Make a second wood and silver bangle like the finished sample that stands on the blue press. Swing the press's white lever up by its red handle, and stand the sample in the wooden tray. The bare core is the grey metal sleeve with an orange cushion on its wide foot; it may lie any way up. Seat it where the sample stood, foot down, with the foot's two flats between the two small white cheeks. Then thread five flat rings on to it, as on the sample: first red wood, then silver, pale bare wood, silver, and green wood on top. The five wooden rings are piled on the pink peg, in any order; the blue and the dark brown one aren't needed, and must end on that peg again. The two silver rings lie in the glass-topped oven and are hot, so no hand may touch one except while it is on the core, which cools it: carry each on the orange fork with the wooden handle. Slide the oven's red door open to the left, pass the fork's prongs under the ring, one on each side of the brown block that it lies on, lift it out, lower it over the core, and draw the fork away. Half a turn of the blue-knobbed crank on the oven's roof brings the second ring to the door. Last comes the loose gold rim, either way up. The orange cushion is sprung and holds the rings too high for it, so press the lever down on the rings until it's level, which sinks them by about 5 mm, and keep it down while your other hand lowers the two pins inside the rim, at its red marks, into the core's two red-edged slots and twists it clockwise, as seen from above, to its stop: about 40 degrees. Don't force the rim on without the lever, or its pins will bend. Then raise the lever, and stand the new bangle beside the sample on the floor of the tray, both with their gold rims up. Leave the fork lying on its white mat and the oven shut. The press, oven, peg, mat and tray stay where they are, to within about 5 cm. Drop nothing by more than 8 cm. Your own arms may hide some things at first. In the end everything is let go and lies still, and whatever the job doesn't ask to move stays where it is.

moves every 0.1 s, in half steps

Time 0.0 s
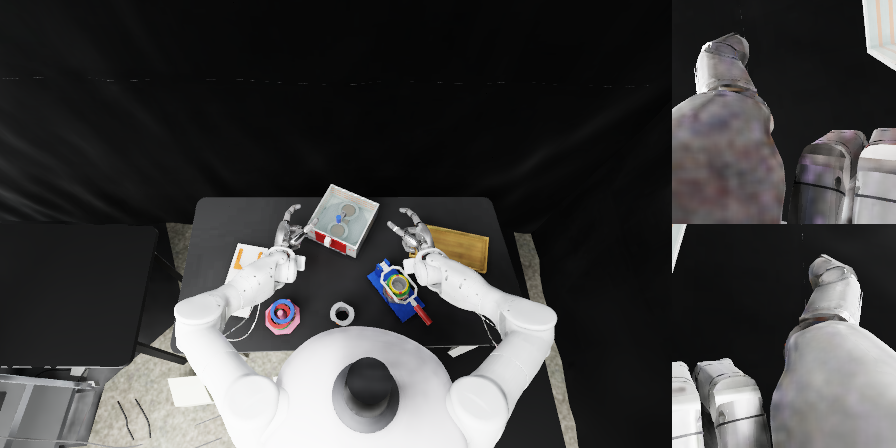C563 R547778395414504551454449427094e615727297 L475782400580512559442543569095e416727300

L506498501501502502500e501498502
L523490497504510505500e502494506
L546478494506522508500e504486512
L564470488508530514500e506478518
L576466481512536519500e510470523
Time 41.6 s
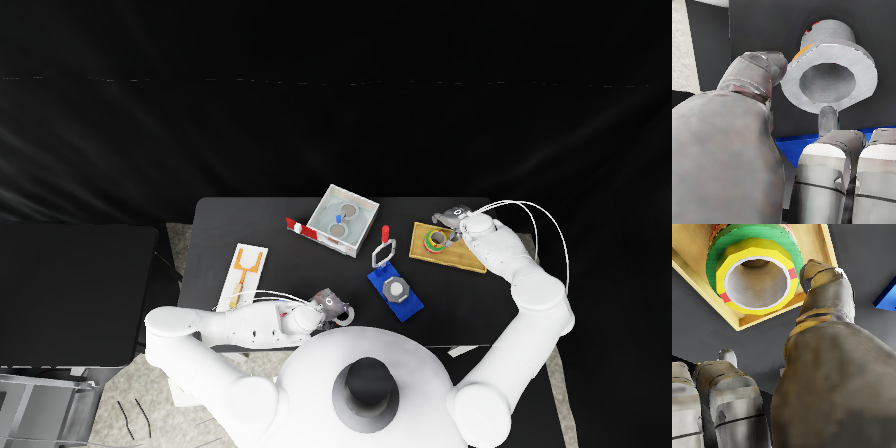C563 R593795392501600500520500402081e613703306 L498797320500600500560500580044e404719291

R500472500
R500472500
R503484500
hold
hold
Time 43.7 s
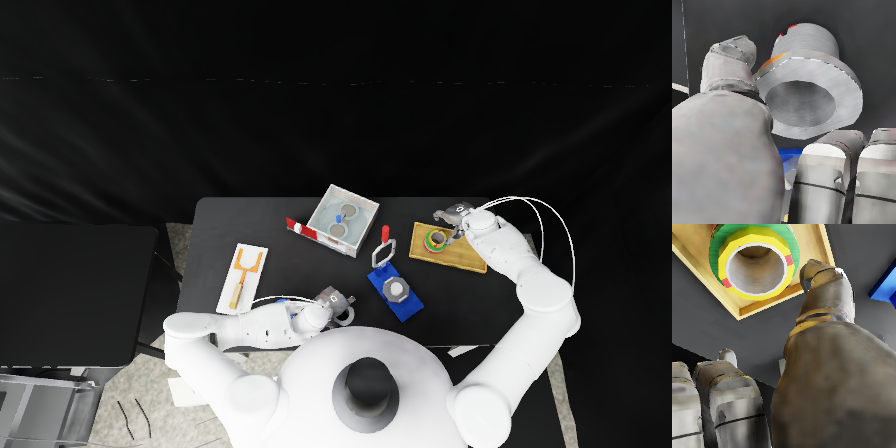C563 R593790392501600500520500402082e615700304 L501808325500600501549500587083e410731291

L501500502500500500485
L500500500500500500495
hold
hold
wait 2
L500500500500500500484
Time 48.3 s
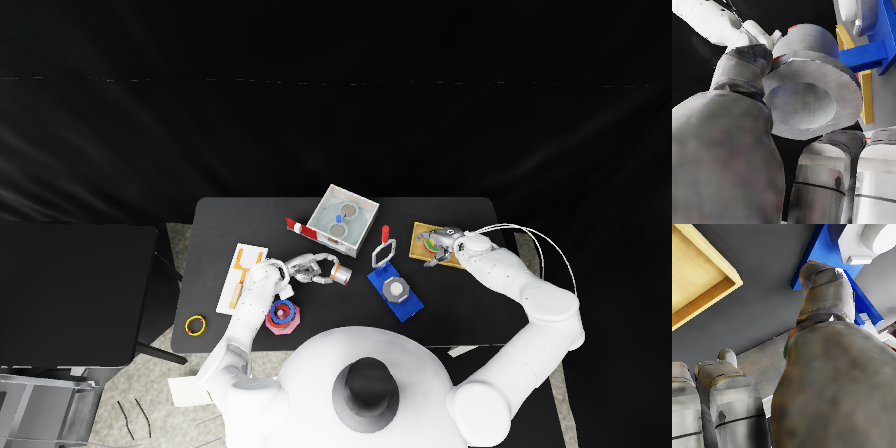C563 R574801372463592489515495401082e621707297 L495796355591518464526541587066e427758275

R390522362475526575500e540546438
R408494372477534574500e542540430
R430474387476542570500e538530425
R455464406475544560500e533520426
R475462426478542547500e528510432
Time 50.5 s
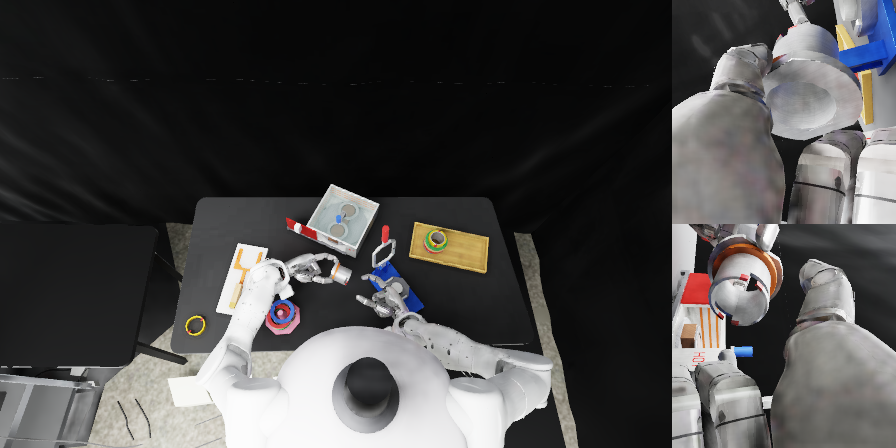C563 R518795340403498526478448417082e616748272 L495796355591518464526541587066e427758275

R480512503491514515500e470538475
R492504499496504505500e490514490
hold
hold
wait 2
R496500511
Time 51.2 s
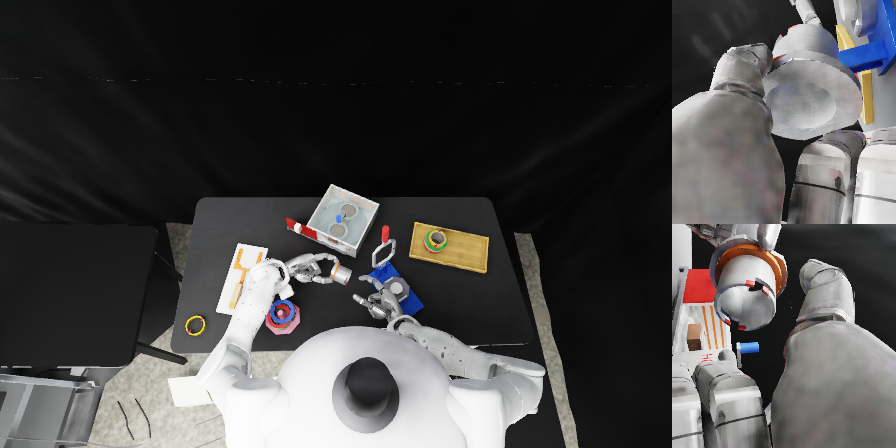C563 R517796341405495530478445420082e613752269 L495796355591518464526541587066e427758275

R492500522497500502500
R490496526
R490496523
R492496522498498501500
R492498519
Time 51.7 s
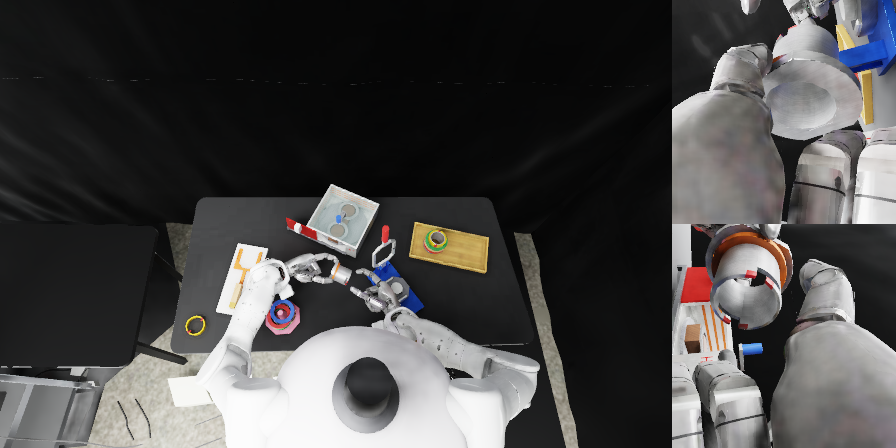C563 R514796347405494529479443420082e610754272 L495796355591518464526541587066e427758275

R496498511e492508496
R492500506e491510495
R488504504
R486502505
R486502505
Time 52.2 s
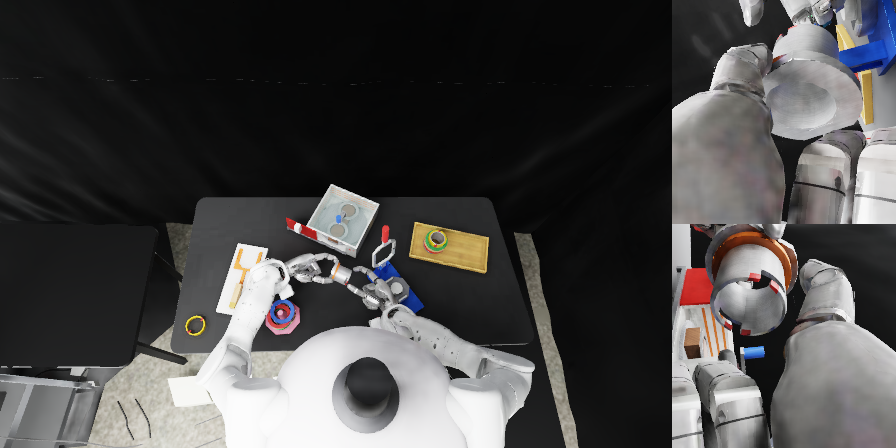C563 R512796349404494529479443420082e608755272 L495796355591518464526541587066e427758275

R488502504
R491502505
R492500503
R492500503
R492502503
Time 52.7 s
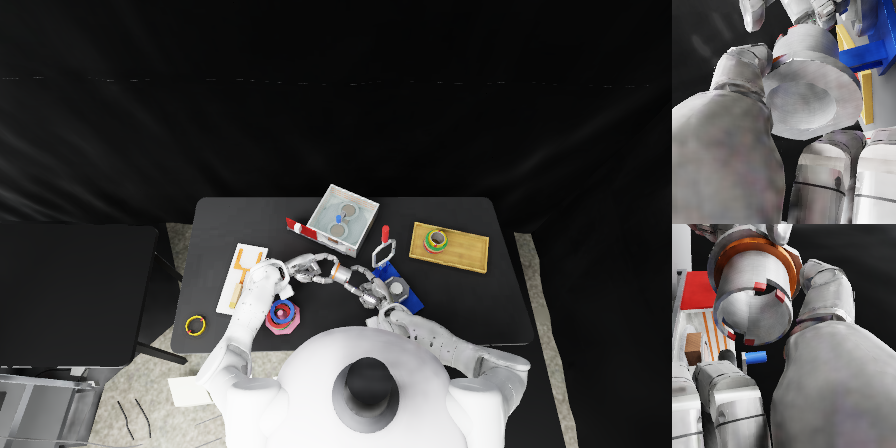C563 R509797350404494529479443420082e606756273 L495796355591518464526541587066e427758275

R492502503
R494500502
R494500502
R492502503
R492502503
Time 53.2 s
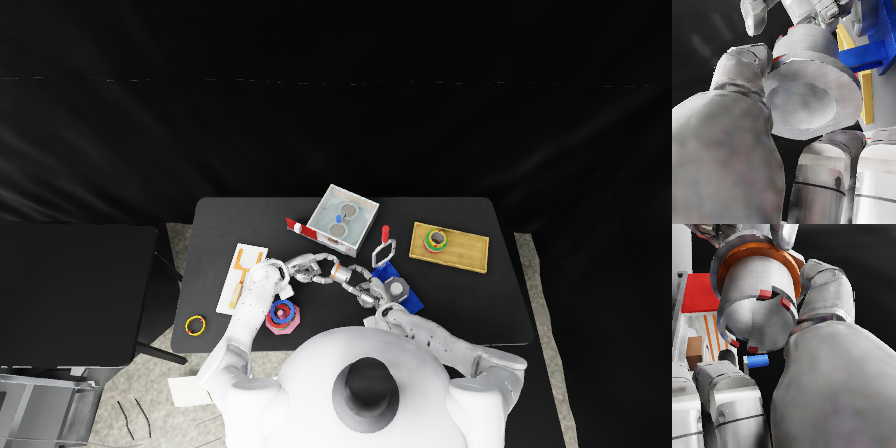C563 R508797350404494529479443420082e605757274 L495796355591518464526541587066e427758275

R492500503
R492500503
R492502503
R494502502
R496500501498500501480
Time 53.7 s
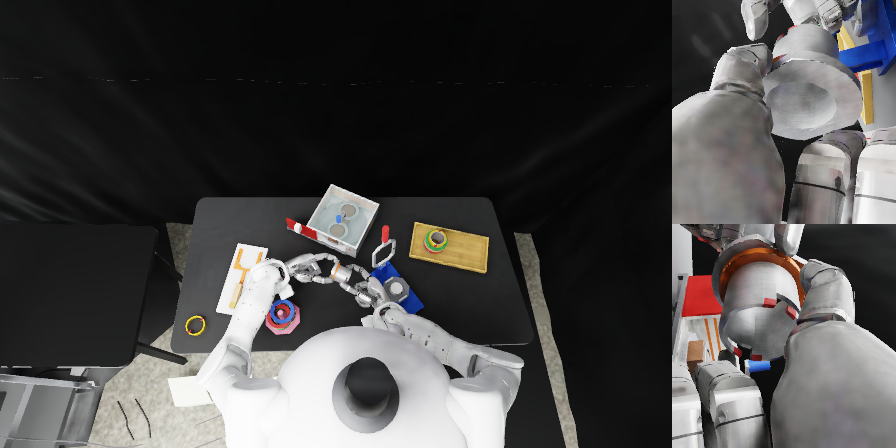C563 R506797351404494529479443421077e603758275 L495796355591518464526541587066e427758275

R498500501498500501480
R500500500500500500493
hold
hold
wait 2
R500498500500500500480
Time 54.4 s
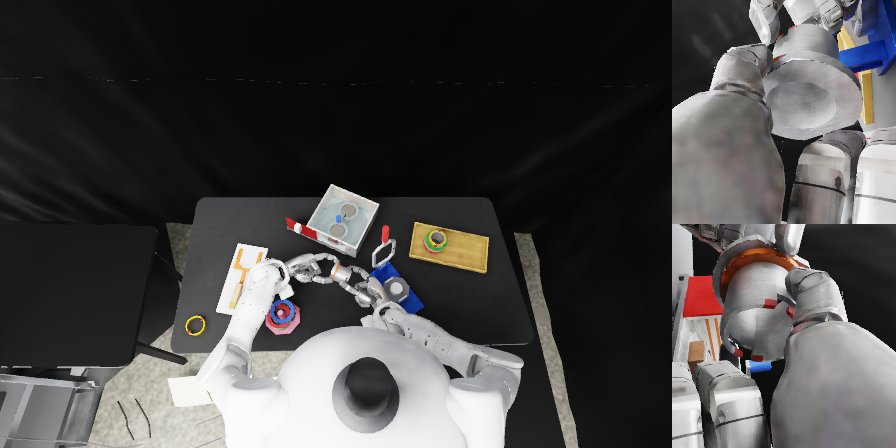C563 R506797351404494529480443421058e603758275 L495796355591518464526541587066e427758275

R500498500500500500480
R501502502500500500494
R501502502500500500494
R500500500500500500494
R500500500500500500504
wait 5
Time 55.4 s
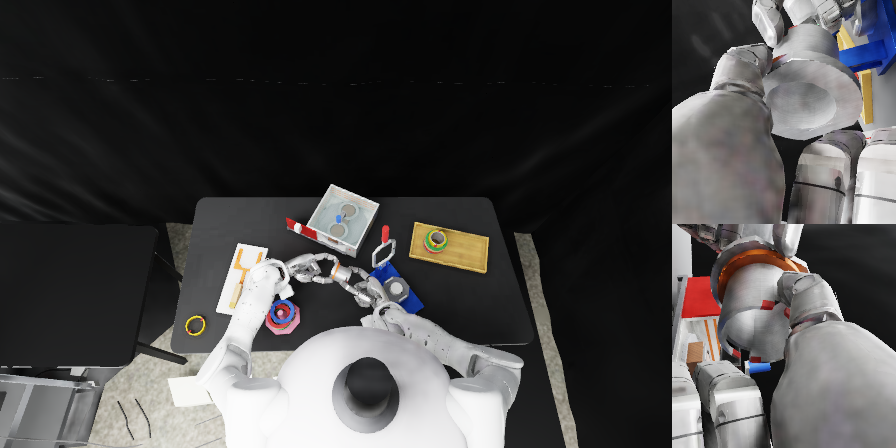C563 R506797351404494529480443421052e603758275 L495796355591518464526541587066e427758275

L500500500500500500514
L500500500500500500511
hold
hold
hold
hold
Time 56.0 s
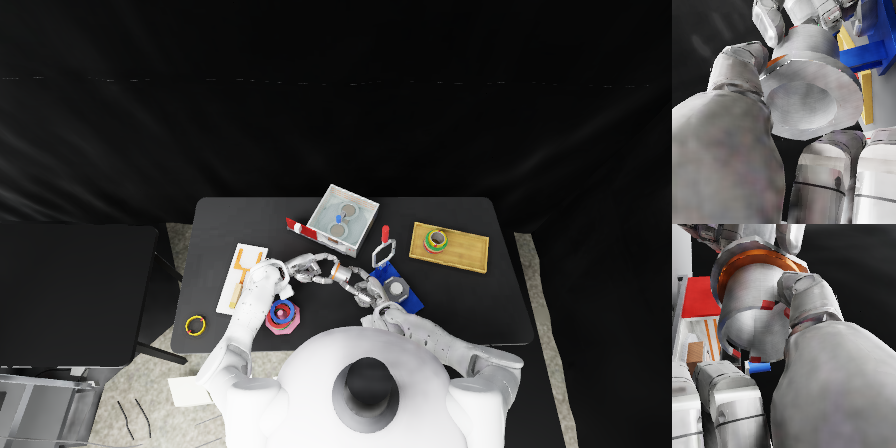C563 R506797351404494529480443421052e603758275 L495796355591518464526541587071e427758275

L500500500500500500516
L500500500500500500516
L500502500501500502507
hold
hold
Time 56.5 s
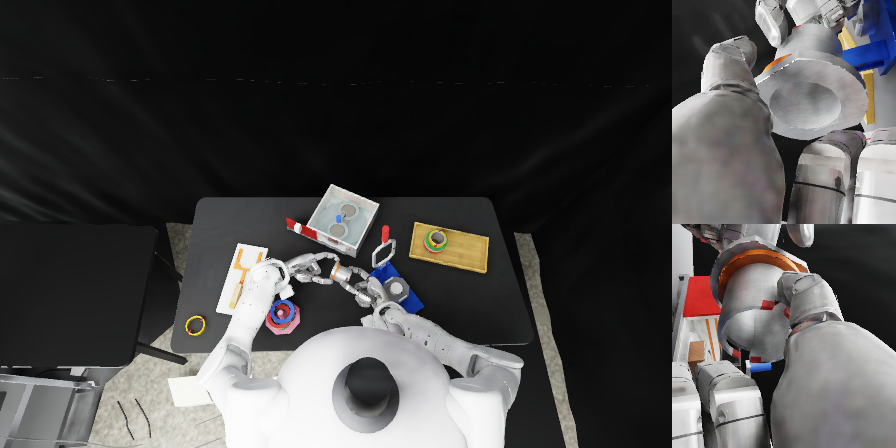C563 R506797351404494529480443421052e603758275 L495795355591518464526541587085e427758275

hold
L491500502
L484498505
L483496508
L485496507
L485496507
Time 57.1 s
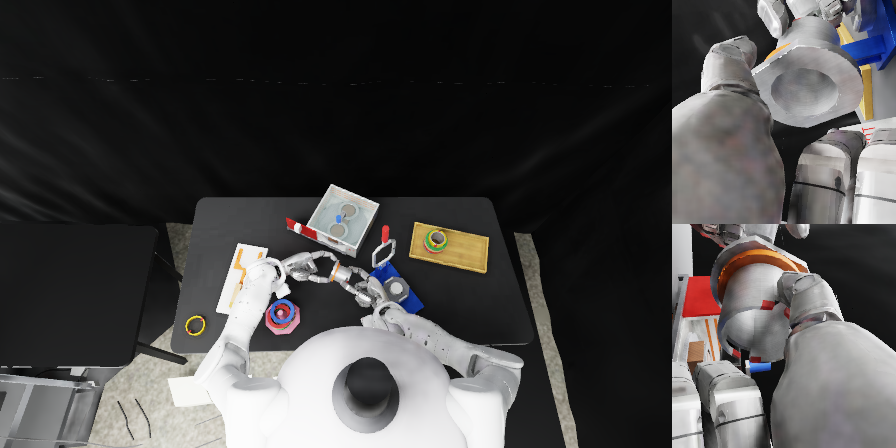C563 R506797351404494529480443421052e603758275 L492795356591518464526541587085e426757276

L486496505
L491498505
L491498505
L490498503e488488507
L491498502e486488508
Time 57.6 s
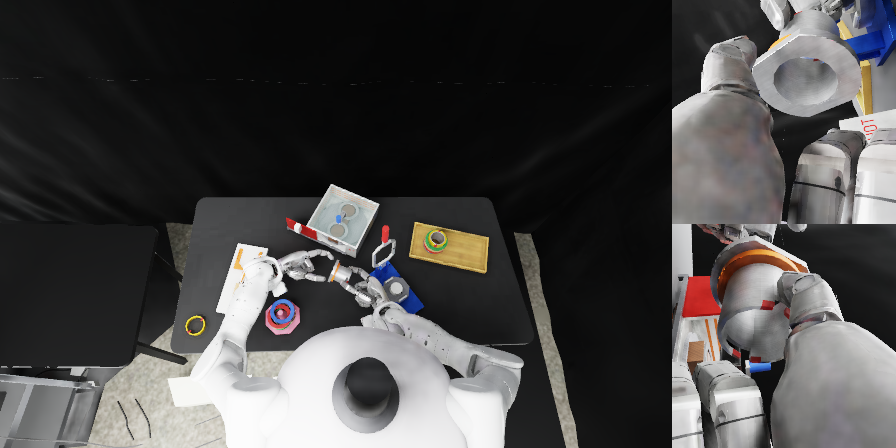C563 R506797351404494529480443421052e603758275 L489795357591518464526541587085e424756277

L491498505
L494498505
L492498503
L492498503
L494498502
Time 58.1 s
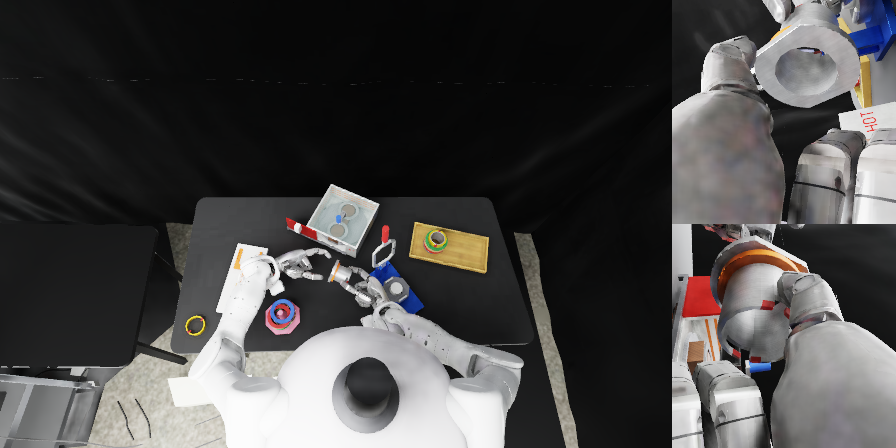C563 R506797351404494529480443421052e603758275 L487794358591518464526541587085e423755278

L494498502
L492498503
L492498503
L493498501
L493498501
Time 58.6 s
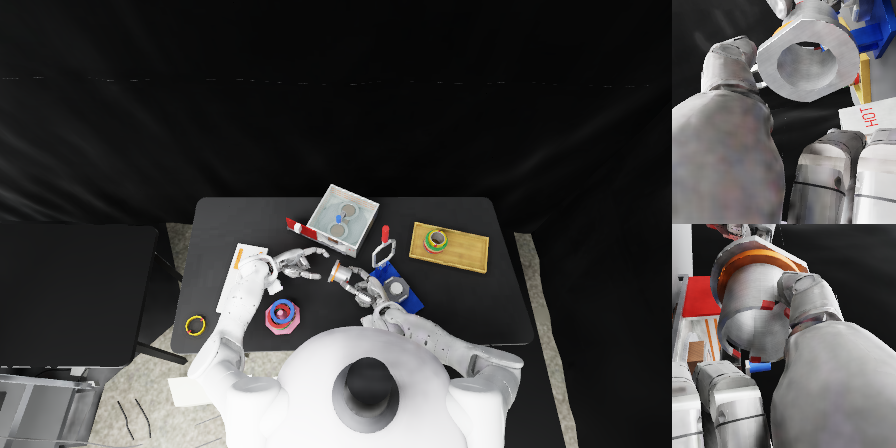C563 R506797351404494529480443421052e603758275 L486794359591518464526541587085e423754278

L494498502e491490507
L497500502e491490507
hold
hold
hold
L497500500504502505500e493496501
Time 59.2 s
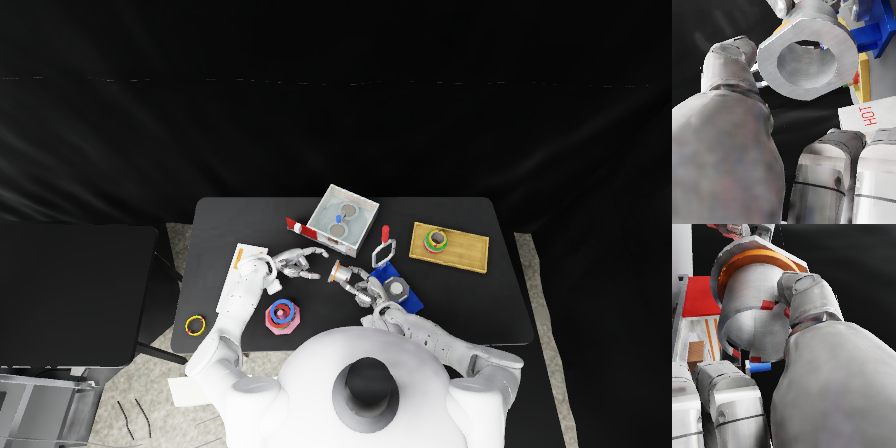C563 R506797351404494529480443421052e603758275 L485794359591519464526541587085e421752279

L486508495510506520500e478482502
L471518489521512540500e461466502
L452526484532518554500e444448500
L430532478539524563500e435432498
L411532470544528570500e430420488
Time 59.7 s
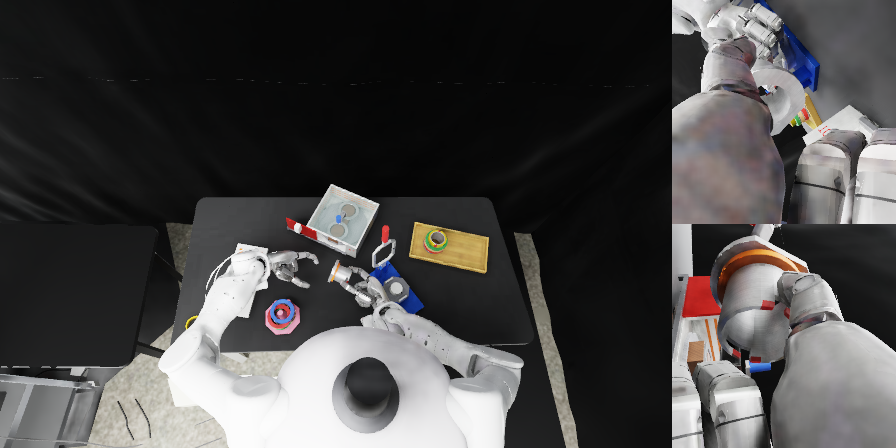C563 R506797351404494529480443421052e603758275 L473800354564567462526527593085e408739278

L395526460546530568500e428408475
L384520446544532562500e432400462
L386510432541534556500e439398448
L399498419537534545500e451402437
L417488410531532534500e462408428
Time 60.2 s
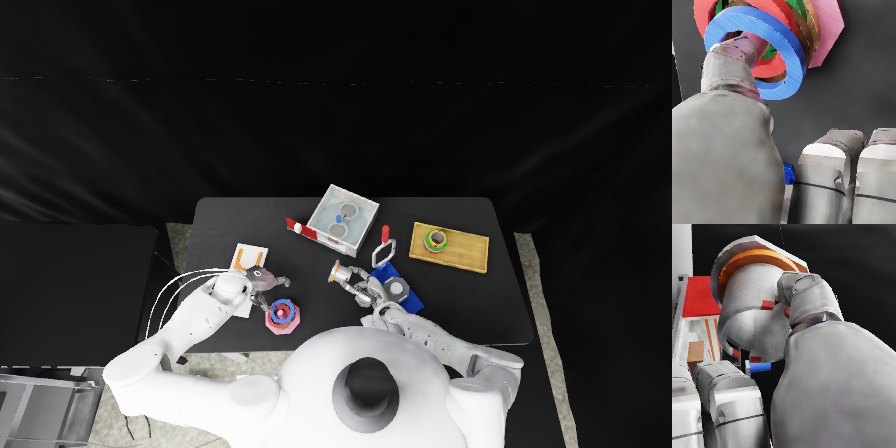C563 R506797351404494529480443421052e603758275 L446803335510598485547508588085e392714266

L440482407526526523500e475418426
L462478413520522512500e485432428
L481478426516518508500e494448437
L493484442511510504500e499464453
L497490467506504501500e501480472
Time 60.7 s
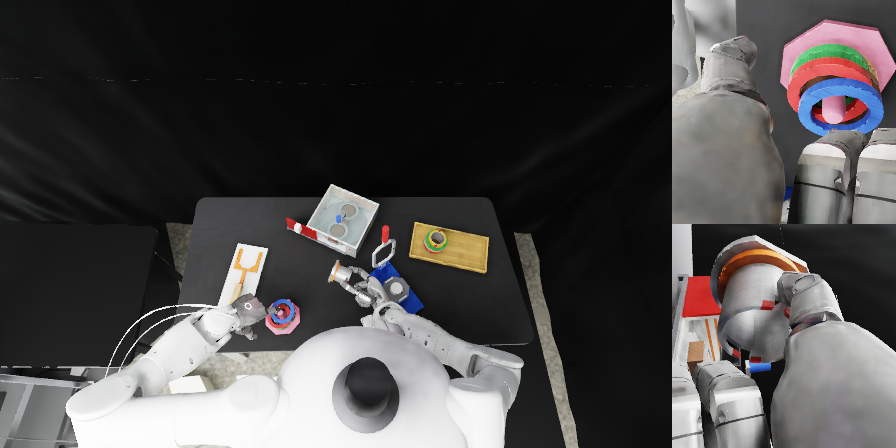C563 R506797351404494529480443421052e603758275 L439798316500600500561500579085e389699250

L498494491e501494489
hold
hold
hold
hold
R499496498502498499500e501498502
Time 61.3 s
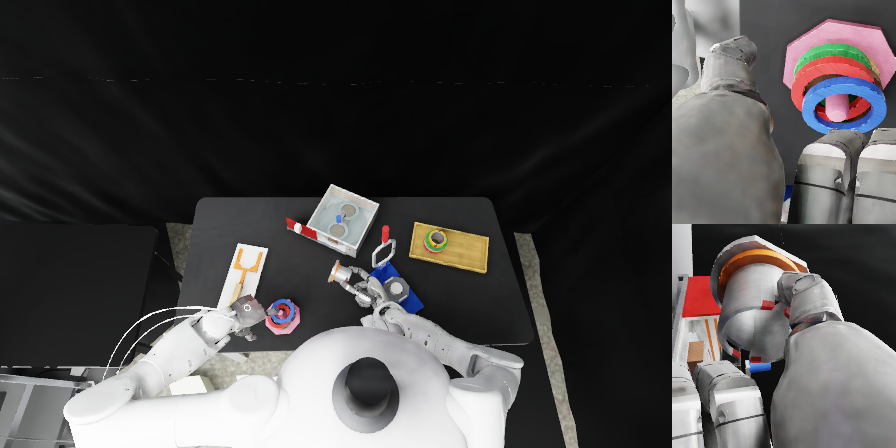C563 R506797351404494529480443420052e603757275 L439798315500600500561500579085e389698249

R494486495505492496500e506494505
R484476489511482494500e511486514
R479468483515472491500e516480521
R479464476519464482500e522474521
R481468466523458477500e527466525
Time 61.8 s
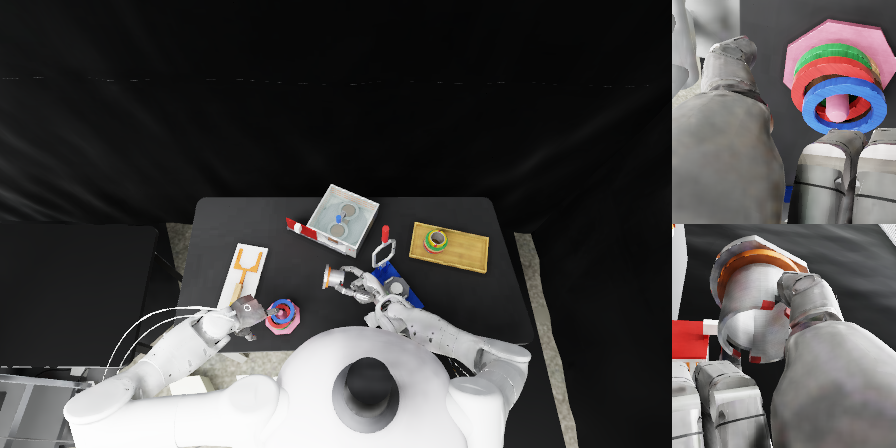C563 R501789345400502503497456410052e607752279 L439798315500600500561500579085e389698249

R488474459526454472500e528460526
R498484456527454463500e531456527
R514498456530454457500e531450524
R532510460532456450500e533448520
R551520471534460443500e534446517
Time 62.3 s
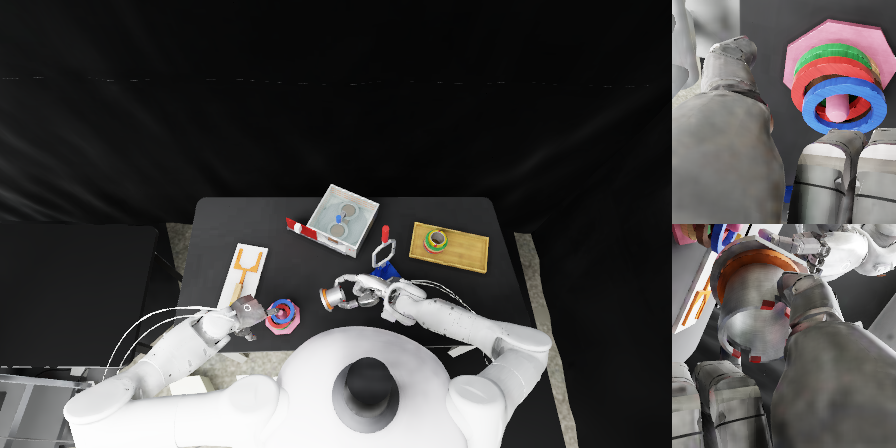C563 R504789333418546467526477406052e616740286 L439798315500600500561500579085e389698249

R567528486535464440500e531444514
R584528500535470437500e530444509
R596524516538476435500e530446502
R604516533539482436500e527450499
R606504542537488441500e525452496
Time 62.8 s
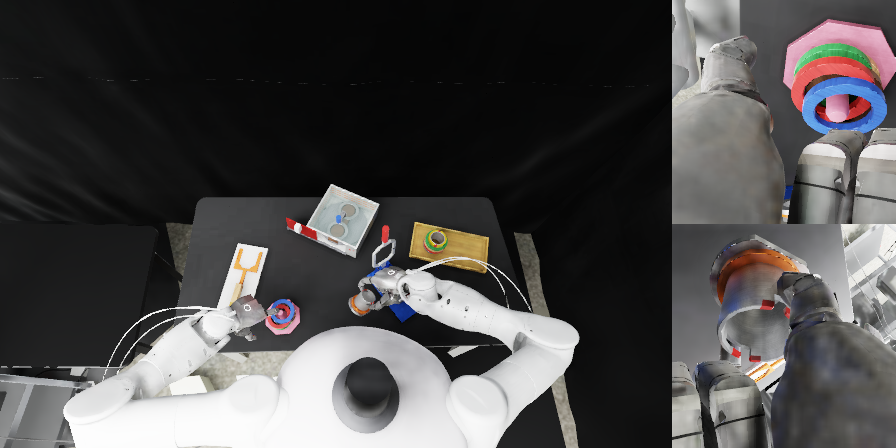C563 R529795335470593476539489409052e623726287 L439798315500600500561500579085e389698249

R604490549537492446500e522456493
R595482550534496453500e520462490
R583476544529498459500e515470491
R567474537525500468500e511476491
R549478530520502477500e508484494
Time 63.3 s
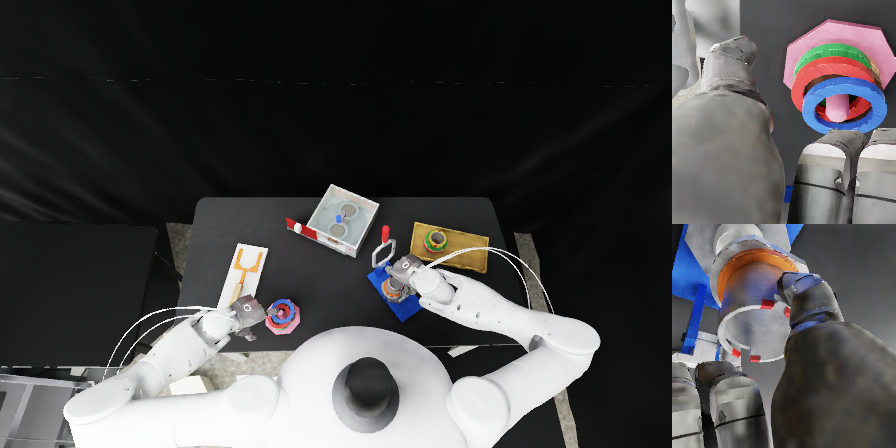C563 R551790346509600503540499408052e628717285 L439798315500600500561500579085e389698249

R528486519510502487500e505492496
R511496507e502496499
hold
hold
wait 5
R500510500
